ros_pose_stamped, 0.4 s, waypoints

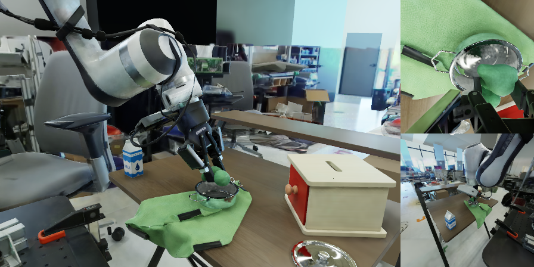R 602 103 71, 24 -34 -91, 93 35 11, 40. Camera 254 -325 309, 56 78 -26, 81 -58 0
pose: {position: {x: 0.6022, y: 0.1029, z: 0.0709}, orientation: {x: 0.566, y: 0.797, z: -0.071, w: 0.199}}
gripper: {position: 0.0401}

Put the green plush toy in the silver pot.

pose: {position: {x: 0.6017, y: 0.1015, z: 0.0466}, orientation: {x: 0.559, y: 0.801, z: -0.070, w: 0.202}}
gripper: {position: 0.0008}
